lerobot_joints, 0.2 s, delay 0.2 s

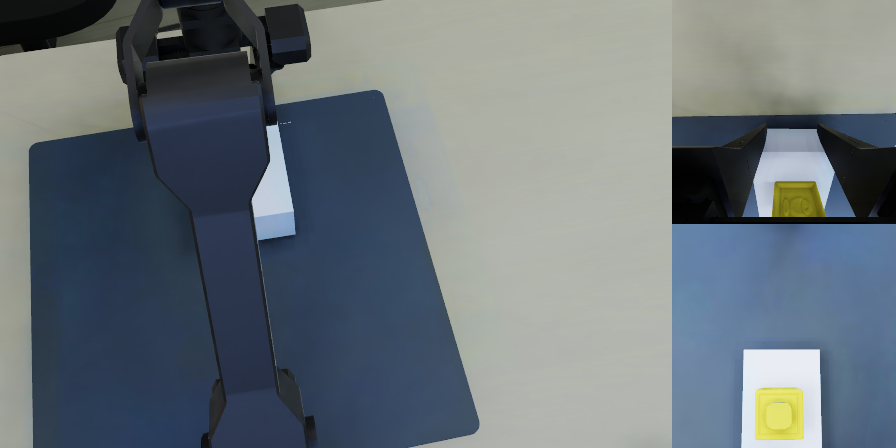R joints -10 126 102 -67 0 -1, 412 -76 42, -2 0 -100, -16 -99 0, 59. Camera -124 -5 702, 45 -17 -87, -34 -94 1
{"j1.pos": -10.4, "j2.pos": 126.4, "j3.pos": 102.0, "j4.pos": -66.8, "j5.pos": 0.2, "j6.pos": -1.0, "grip.pos": 68}

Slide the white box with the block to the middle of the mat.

{"j1.pos": -11.2, "j2.pos": 116.4, "j3.pos": 85.8, "j4.pos": -60.1, "j5.pos": 0.0, "j6.pos": 2.6, "grip.pos": 68}
